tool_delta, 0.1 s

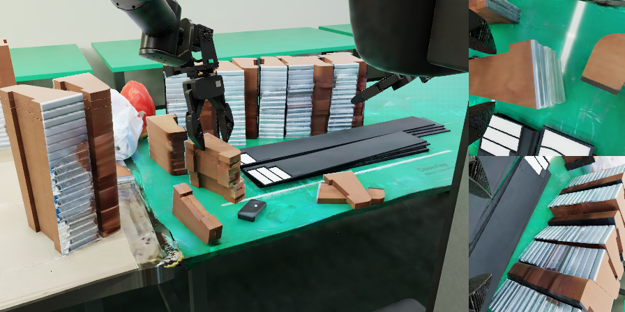R 334 355 1196, -65 60 47, 59 0 81, 92. L -52 405 994, 16 97 -18, 76 -1 65, 62. Camera 524, 0 40 92, 100 1 0

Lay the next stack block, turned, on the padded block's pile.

R500500500500500500499 L498499502500499500478
